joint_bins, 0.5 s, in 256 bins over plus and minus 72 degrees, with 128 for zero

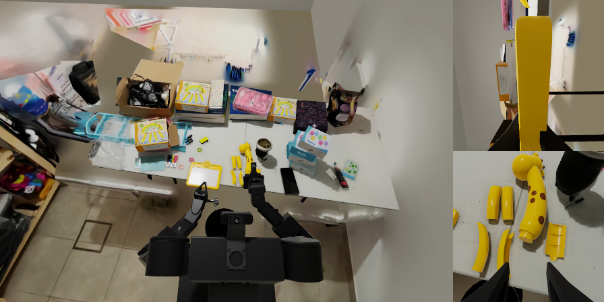R joints -19 18 44 -104 -11 -41 63, 460 -111 116, 74 4 -67, 8 -100 2, 35. L joints 8 -21 -44 67 -66 29 -20, 455 142 7, 98 -21 0, 0 0 -100, 11. Camera -109 44 1239, 54 -2 -84, 1 -100 3

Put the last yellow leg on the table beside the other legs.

128 128 128 128 128 128 127 92 128 128 128 128 128 129 128 122
